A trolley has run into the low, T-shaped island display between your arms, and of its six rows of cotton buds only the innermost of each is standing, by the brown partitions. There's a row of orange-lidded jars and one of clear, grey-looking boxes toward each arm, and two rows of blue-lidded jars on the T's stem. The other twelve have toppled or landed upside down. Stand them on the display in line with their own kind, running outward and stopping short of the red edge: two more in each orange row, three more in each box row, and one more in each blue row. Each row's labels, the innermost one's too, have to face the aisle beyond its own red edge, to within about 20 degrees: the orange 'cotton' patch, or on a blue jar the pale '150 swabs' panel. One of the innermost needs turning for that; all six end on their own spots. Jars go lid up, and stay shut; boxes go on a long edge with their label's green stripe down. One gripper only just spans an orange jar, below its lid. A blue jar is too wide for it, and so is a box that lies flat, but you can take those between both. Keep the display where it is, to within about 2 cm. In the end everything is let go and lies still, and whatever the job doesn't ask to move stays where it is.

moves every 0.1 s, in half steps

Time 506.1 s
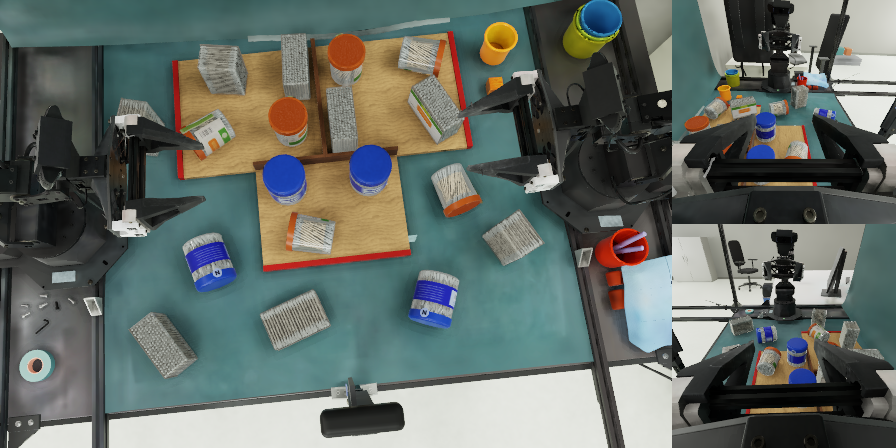C577 R539658319400504494493499600067 L453661312599507509510498400066

R476512498501500488500
R452524497502500476500
R424540495504500462500
R408548491504500456500
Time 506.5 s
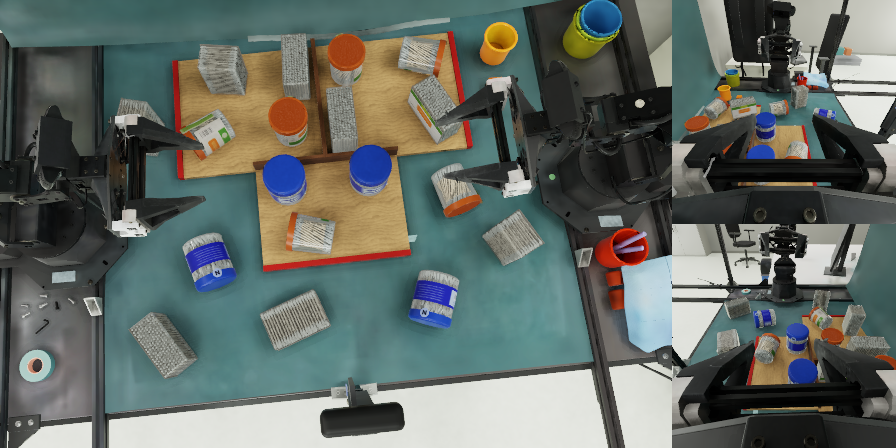C577 R530665319403523494493497600067 L453661312599507509510498400066

R400538518492512457500
R399522544482524462500
R419502584469546467500
R439488611461562470500
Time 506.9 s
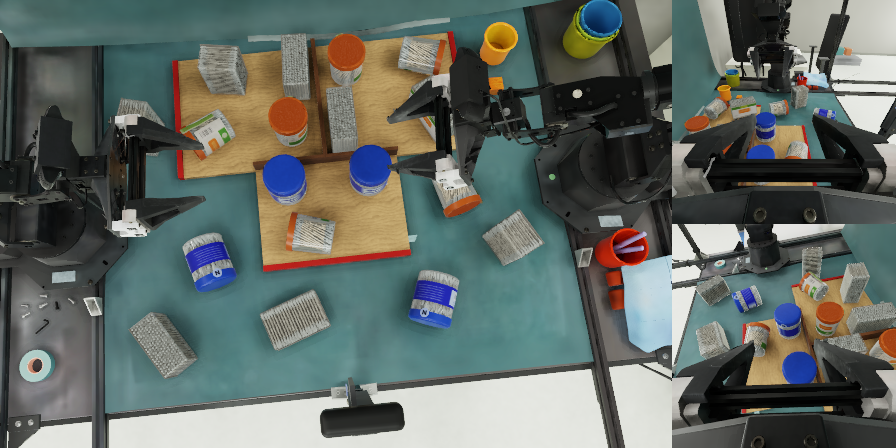C577 R514672327412548505512512599067 L453661312599507509510498400066

R475488610466568475500
R500494600472570477500
R526504581480570480500
R541512570486572483500
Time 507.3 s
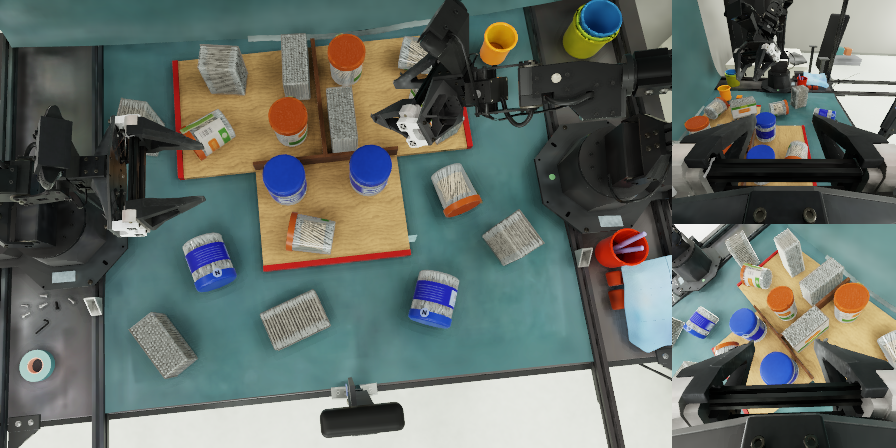C577 R516675344430565531557525578067 L453661312599507509510498400066

R561524552495570487500
R575532534503566490500
R593552515515556493500
R606564506525548494500
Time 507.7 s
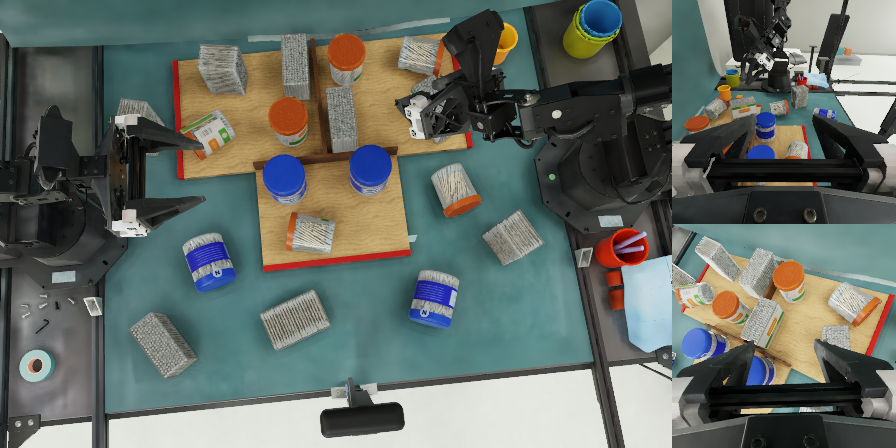C577 R530685349452568555585521548067 L453661312599507509510498400066

R609572493539526496500
R606574484547508495500
R584570486551492491500
R559562492551482489500
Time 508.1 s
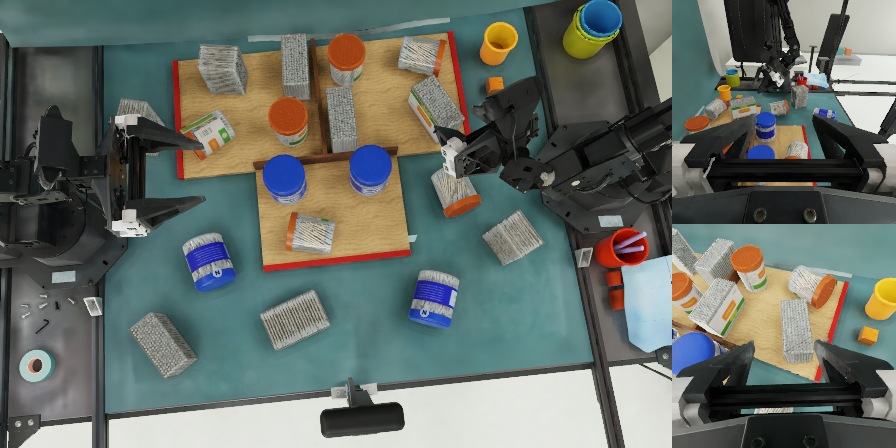C577 R546699344458554572588507547067 L453661312599507509510498400066

R525544514535486493500
R499528532518494498500
R493510531508500501500
R500502522
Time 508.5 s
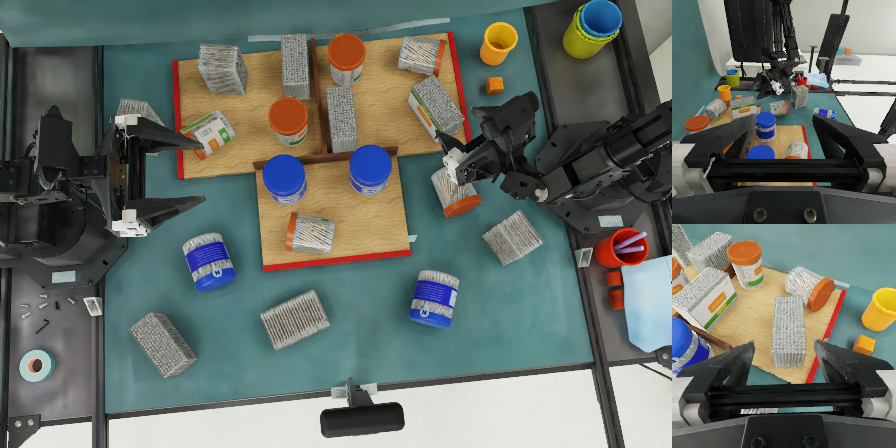C577 R547704346455548575586499551067 L453661312599507509510498400066

R501496510
R503494508
R503494506
R503494506
